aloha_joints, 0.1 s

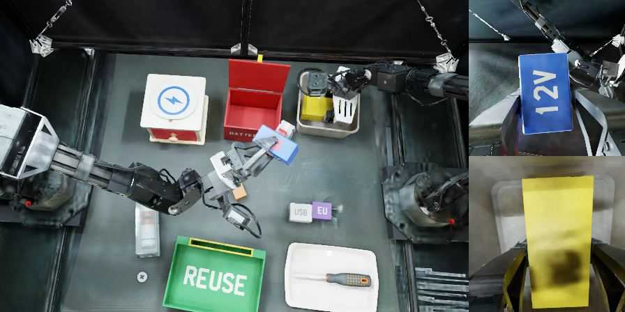R joints -53 6 40 19 34 -61, 249 -235 26, 3 25 -97, 99 -11 1, 58. L joints -10 14 29 -39 -68 119, 41 -61 296, 44 -87 25, 12 -22 -97, 48. Camera -182 12 923, 30 0 -95, 4 -100 1
[-0.170, 0.241, 0.502, -0.678, -1.191, 2.084, 0.66, -0.928, 0.109, 0.692, 0.325, 0.593, -1.057, 0.80]

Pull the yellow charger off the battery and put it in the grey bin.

[-0.170, 0.241, 0.502, -0.678, -1.191, 2.084, 0.49, -0.922, 0.106, 0.696, 0.311, 0.595, -1.045, 0.63]
